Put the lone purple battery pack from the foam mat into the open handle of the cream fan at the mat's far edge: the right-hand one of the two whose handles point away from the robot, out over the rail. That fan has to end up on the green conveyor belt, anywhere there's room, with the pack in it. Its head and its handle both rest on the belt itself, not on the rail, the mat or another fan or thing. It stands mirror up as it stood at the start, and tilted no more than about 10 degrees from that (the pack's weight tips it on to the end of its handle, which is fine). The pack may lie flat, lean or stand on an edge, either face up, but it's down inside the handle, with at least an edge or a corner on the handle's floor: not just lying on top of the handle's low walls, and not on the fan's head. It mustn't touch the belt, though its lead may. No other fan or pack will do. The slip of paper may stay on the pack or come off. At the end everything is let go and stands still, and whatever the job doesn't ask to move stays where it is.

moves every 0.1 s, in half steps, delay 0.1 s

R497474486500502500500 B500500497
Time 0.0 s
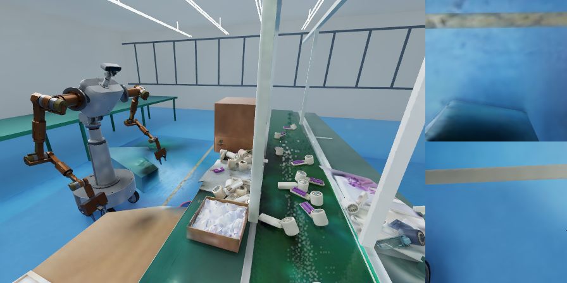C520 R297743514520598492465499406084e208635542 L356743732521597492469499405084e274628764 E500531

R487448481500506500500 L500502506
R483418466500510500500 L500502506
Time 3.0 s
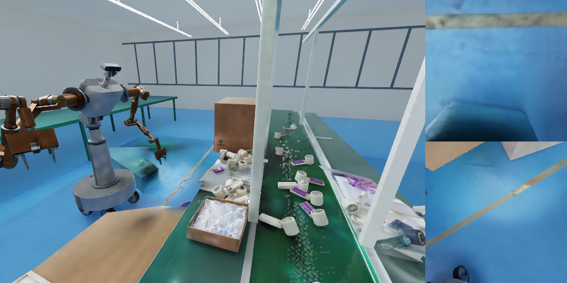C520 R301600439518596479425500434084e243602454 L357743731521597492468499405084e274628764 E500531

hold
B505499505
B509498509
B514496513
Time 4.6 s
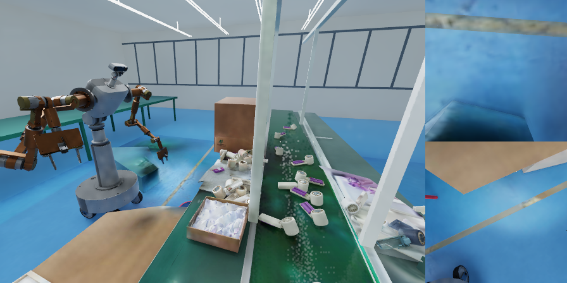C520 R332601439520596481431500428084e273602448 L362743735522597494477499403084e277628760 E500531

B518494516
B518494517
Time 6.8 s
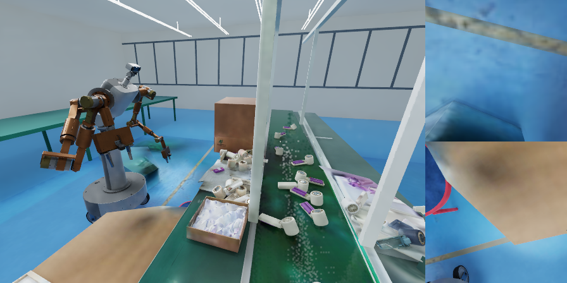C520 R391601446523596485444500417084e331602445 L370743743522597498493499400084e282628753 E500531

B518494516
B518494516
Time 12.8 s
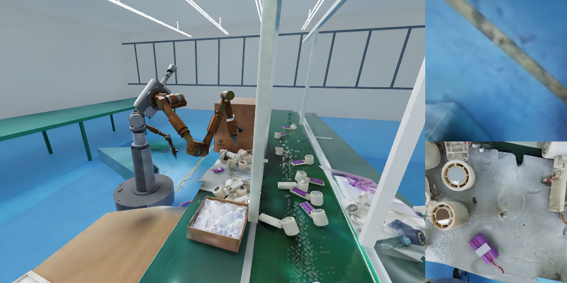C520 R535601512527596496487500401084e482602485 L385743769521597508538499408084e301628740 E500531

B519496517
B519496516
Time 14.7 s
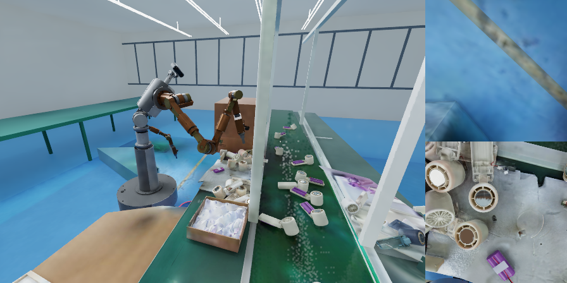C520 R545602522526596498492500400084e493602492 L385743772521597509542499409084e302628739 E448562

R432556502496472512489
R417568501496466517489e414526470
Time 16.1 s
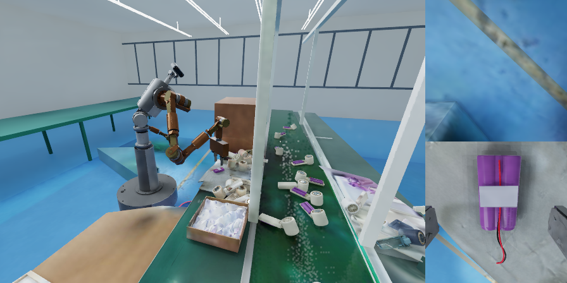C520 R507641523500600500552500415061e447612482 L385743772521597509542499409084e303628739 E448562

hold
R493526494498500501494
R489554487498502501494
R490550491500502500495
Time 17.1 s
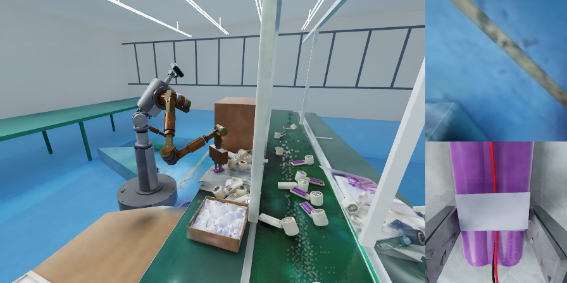C520 R506654522501600499551499414036e438612482 L385743772521597509542499409084e303628739 E448562

R500500500500500500465
R500500500500500500465
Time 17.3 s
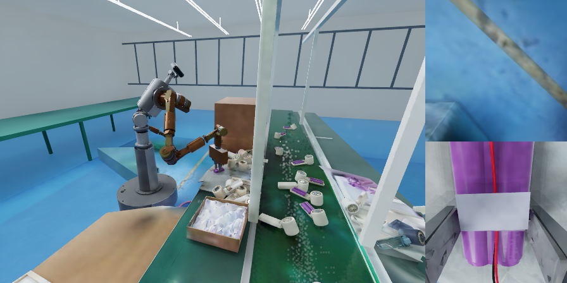C520 R506654522501600500552499414036e438612482 L385743772521597509542499409084e303628739 E448562

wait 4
R500468500500502500490
R500436500500504500490
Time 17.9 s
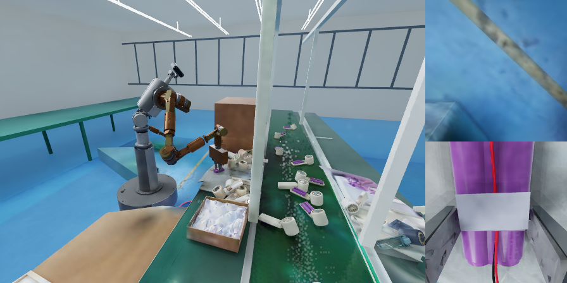C520 R505653521500600499551499414036e438612482 L385743772521597509542499409084e303628739 E448562

R511410500501506497490
R518396502501506497490
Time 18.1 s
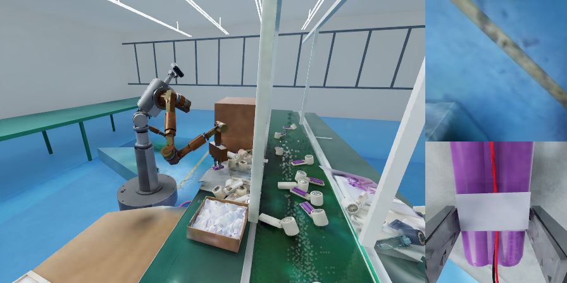C520 R505645521500600499549499413036e443611481 L385743772521597509542499409084e303628739 E448562

R564430506503518497490e600480492
R608468508505532496490e607486505
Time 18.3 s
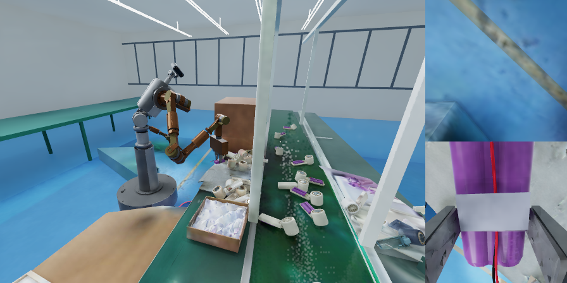C520 R509635521501600500545500411036e451609480 L385743772521597509542499409084e303628739 E448562

R623486509505534496490
R628494511504530494490
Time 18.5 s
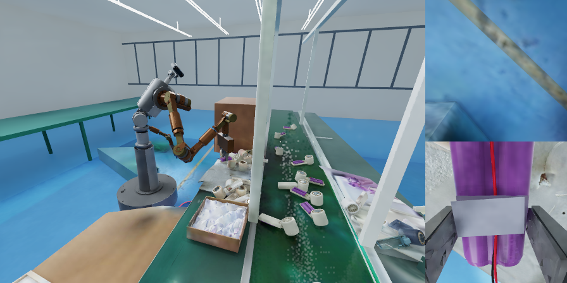C520 R521633522502600502533501406036e462608481 L385743772521597509542499409084e303628739 E448562

R631496512502530495490
R628496511504532494490
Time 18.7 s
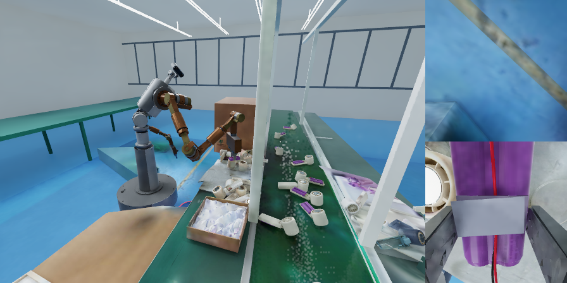C520 R535632523504600503521502402036e472607484 L385743772521597509542499409084e303628739 E448562

R626496512504532494490
R624498511505532496490
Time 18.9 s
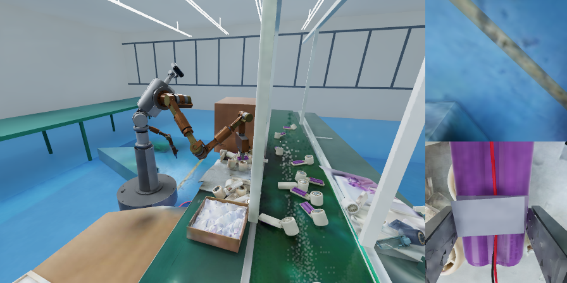C520 R549632524506600504509503400036e482605487 L385743772521597509542499409084e303628739 E448562

R595512509503524497490
R567528507503514497490
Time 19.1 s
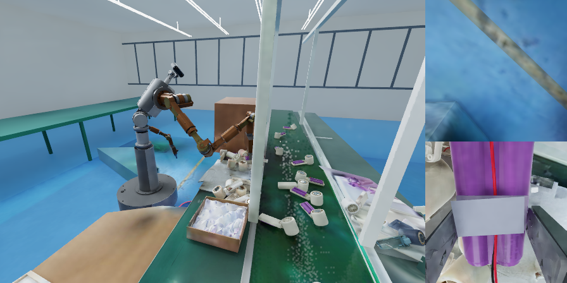C520 R561633525509600504498504400036e489604491 L385743772521597509542499409084e303628739 E448562

R531540503502506499490
R505546502
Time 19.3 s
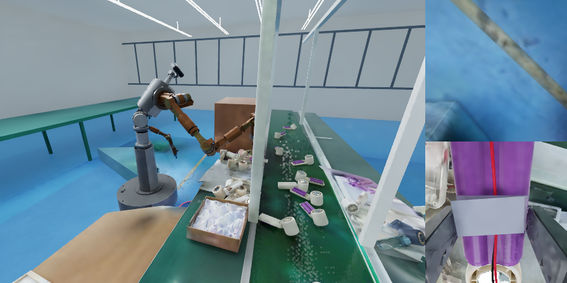C520 R568636525510599504493505400036e492605493 L385743772521597509542499409084e302628739 E448562

R501534502
R501522502
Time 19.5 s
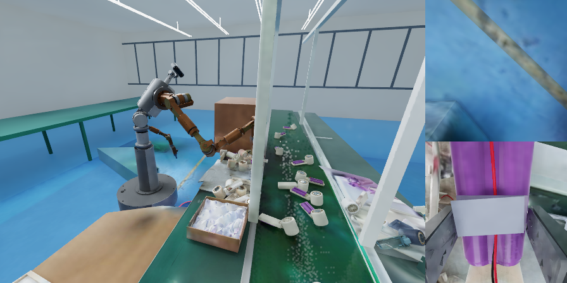C520 R568640526510599505493505400036e491606494 L385743772521597509542499409084e302628739 E448562

R500510500
hold
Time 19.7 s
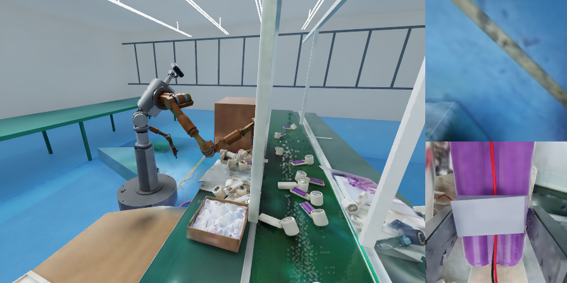C520 R568643527509599505493506400036e491607495 L385743772521597509542499409084e302628739 E448562

hold
hold
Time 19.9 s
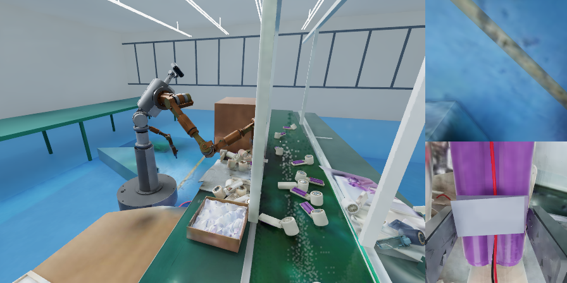C520 R568643527509599505493506400036e490607495 L385743772521597509542499409084e302628739 E448562

R502508499
R504516499
R502518499
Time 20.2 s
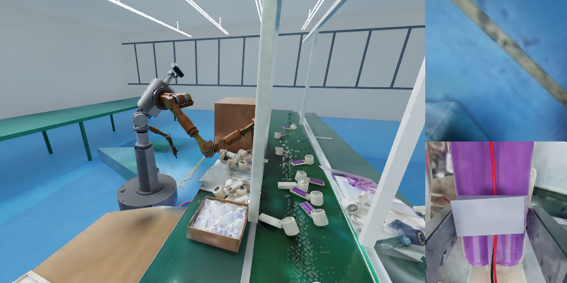C520 R568644526509599505493506400036e490608495 L385743772521597509542499409084e302628739 E448562

R502514499
R502514499
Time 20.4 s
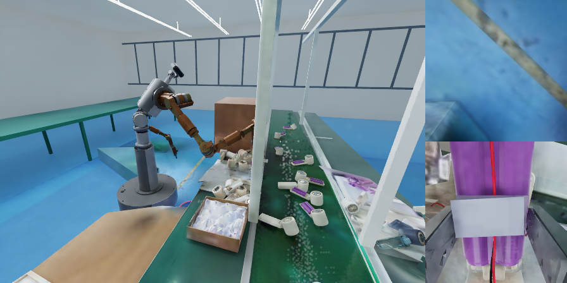C520 R569645526510599505493506400036e490608495 L385743772521597509542499409084e302628739 E448562

R502514499
R500506500
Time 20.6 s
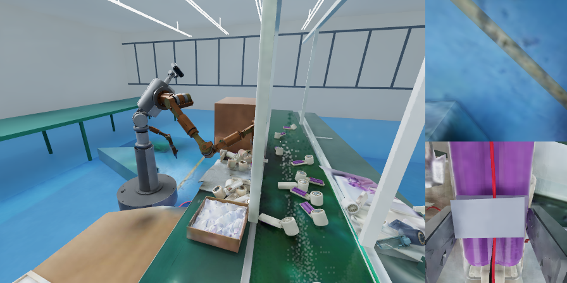C520 R569647526510599505493506400036e490608495 L385743772521597509542499409084e302628739 E448562

hold
hold
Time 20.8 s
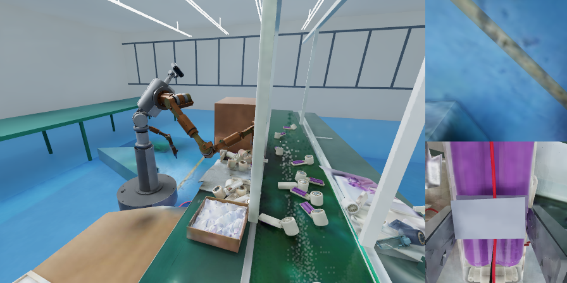C520 R569647526510599505493506400036e490608495 L385743772521597509542499409084e302628739 E448562

hold
R500502500499500498514
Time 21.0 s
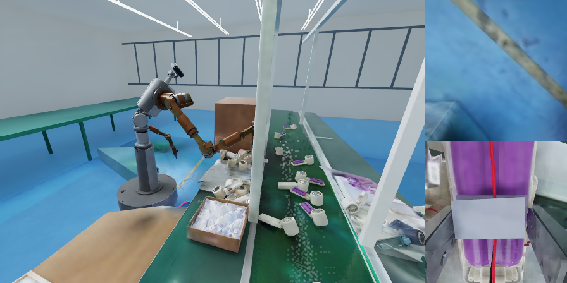C520 R569647526510599505493506400036e490608495 L385743772521597509542499409084e302628739 E448562

R500500500499500498507
hold
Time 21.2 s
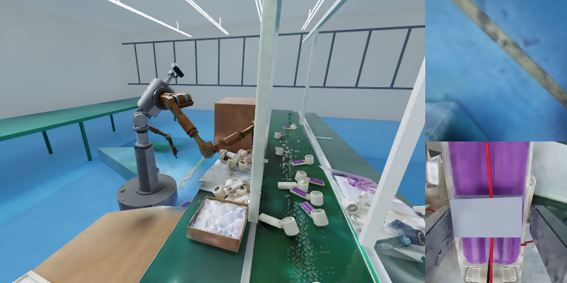C520 R569647525510599504493505400043e489609495 L385743772521597509542499409084e302628739 E448562

hold
hold
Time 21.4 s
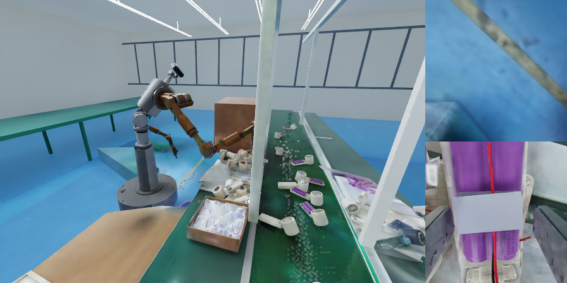C520 R569647525510599504493505400044e489609495 L385743772521597509542499409084e302628739 E448562

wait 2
R500476500
R497452499
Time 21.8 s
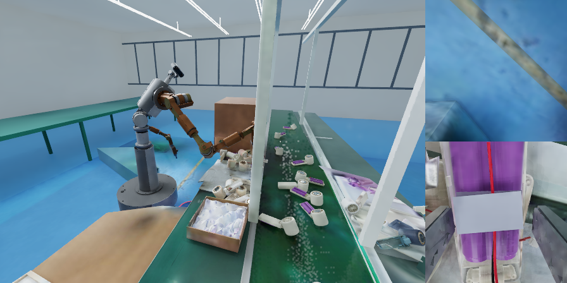C520 R569647525510599504493505400043e489608495 L385743772521597509542499409084e302628739 E448562

R489438498500500500504
R480430499
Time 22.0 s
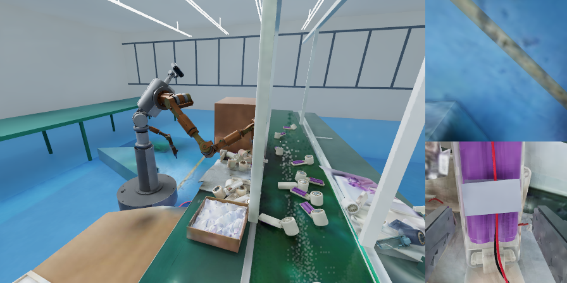C520 R568642525509600504493504400044e490607494 L385743772521597509542499409084e302628739 E448562

R455456500502498489517
R436484501502496478516
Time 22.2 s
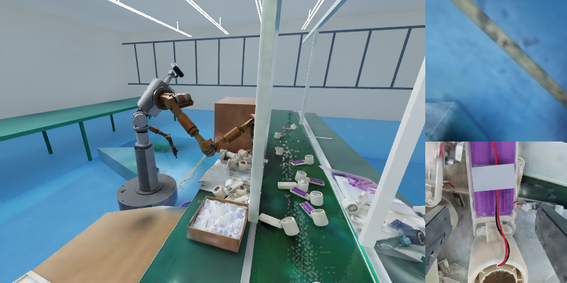C520 R565634526512599504494505400052e490606493 L385743772521597509542499409084e302628739 E448562

R435498499499496481513
R444506498500498487509
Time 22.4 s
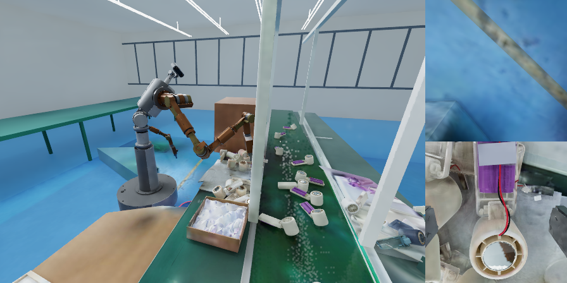C520 R558633526519598505496506400066e482608490 L385743772521597509542499409084e302628739 E448562

R470506499
R491502499
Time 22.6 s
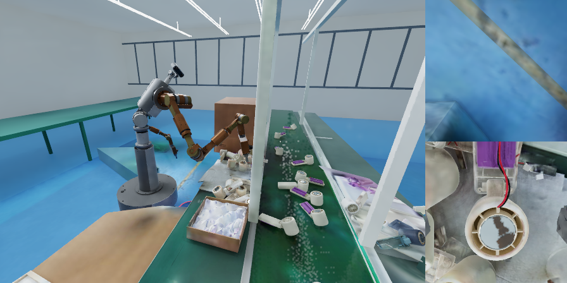C520 R553634526523597505497506400072e475611489 L385743772521597509542499409084e303628739 E448562

hold
hold
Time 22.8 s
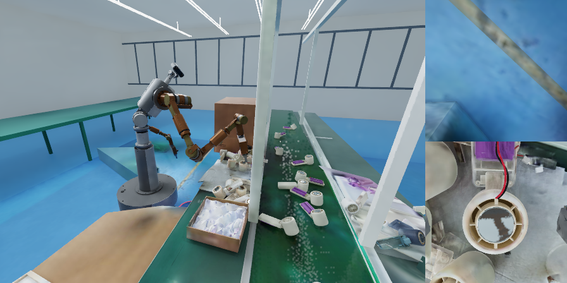C520 R552634526523597505497506400072e473611489 L385743772521597509542499409084e303628739 E448562

hold
R492524501
R481546501
R485546501
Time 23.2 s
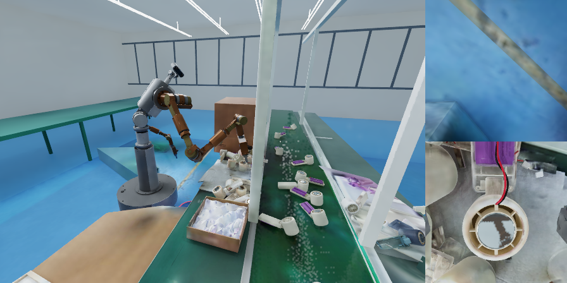C520 R552636526524597506496507400072e472612489 L385743772521597509542499409084e303628739 E448562

R493542503
R497540503
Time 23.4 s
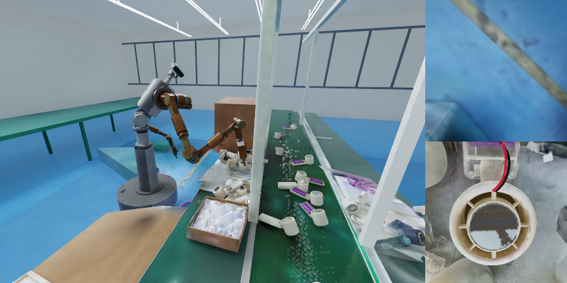C520 R550641526524597506496507400072e468615490 L385743772521597509542499409084e303628739 E448562

R499538503
R499522503501498502460
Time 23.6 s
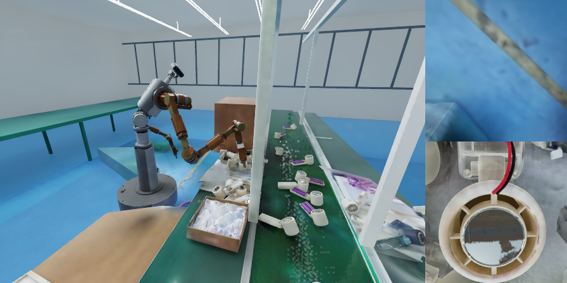C520 R550645526524597506496507400072e466616490 L385743772521597509542499409084e303628739 E448562

R498504501501498502460
R500500500500500500460
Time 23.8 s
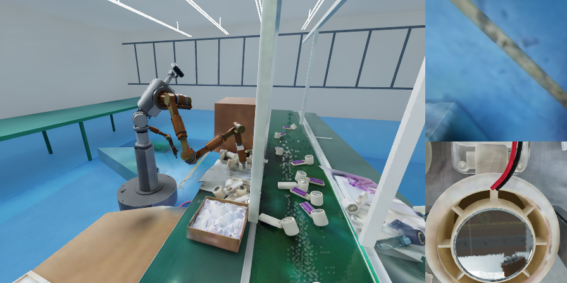C520 R550647527523597506497507400056e465617491 L385743772521597509542499409084e303628739 E448562

R500500500500500500460
R500500500500500500460
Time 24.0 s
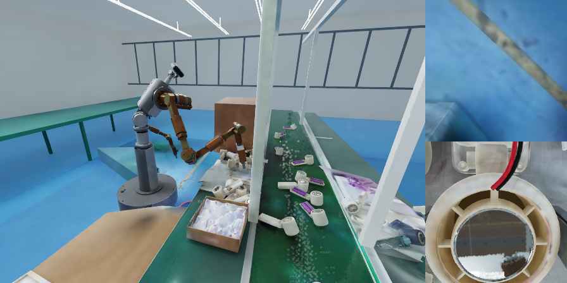C520 R550647527523597506497507400056e465617491 L385743772521597509542499409084e303628739 E448562

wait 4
R499490487
R499482475
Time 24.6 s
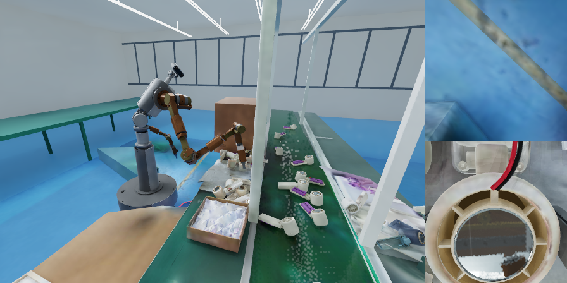C520 R550647526523597506497507400056e465616491 L385743772521597509542499409084e303628739 E448562

R499462475
R500444478
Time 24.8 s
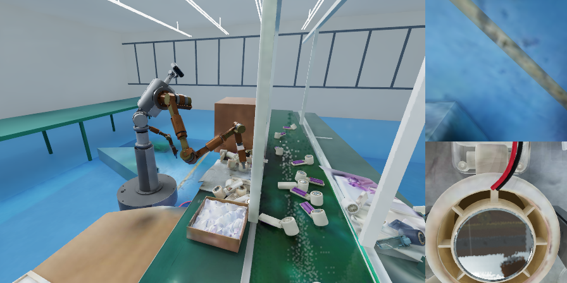C520 R549645523522597506497507400056e465615489 L385743772521597509542499409084e303628739 E448562

R528452479496496501490
R557462476493494505490
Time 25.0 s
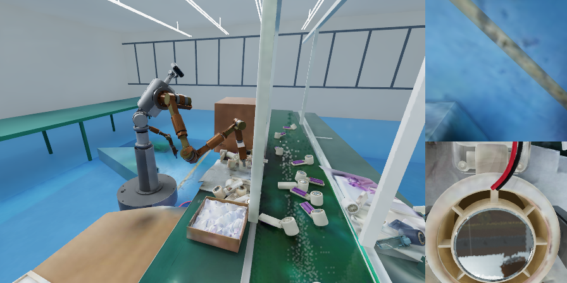C520 R550640521522597505497506400056e468612487 L385743772521597509542499409084e303628739 E448562

R579482478491494505490
R593498480491492505490
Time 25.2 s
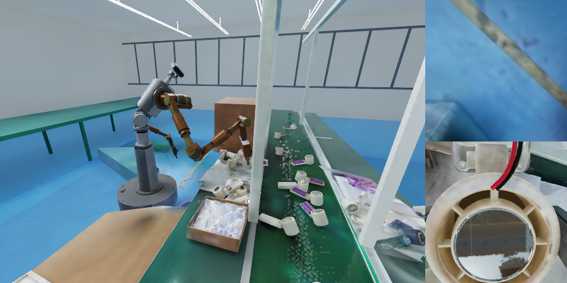C520 R557636518520598503500503400056e476607486 L385743772521597509542499409084e303628739 E448562

R598500482491490505490
R600498481491492505490
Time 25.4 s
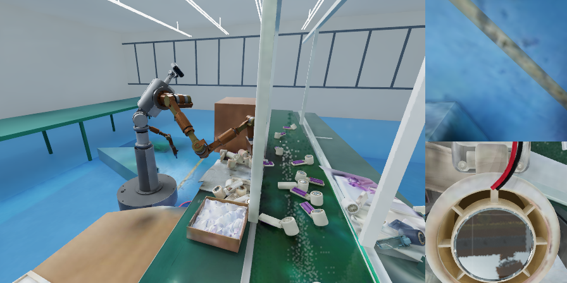C520 R567637516517599501503500400056e485603486 L385743772521597509542499409084e303628739 E448562

R598502482490492508490
R596504483490492508490
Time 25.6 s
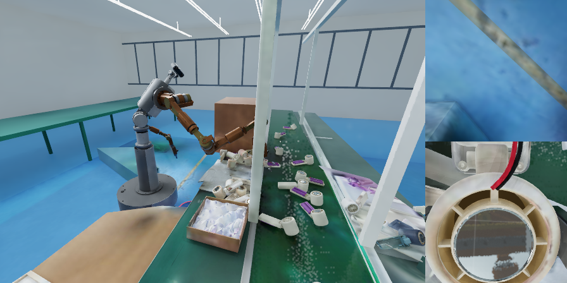C520 R577637514514599498507497400056e494598489 L385743772521597509542499409084e303628739 E448562

R576518490495494504490
R549540494496498501490
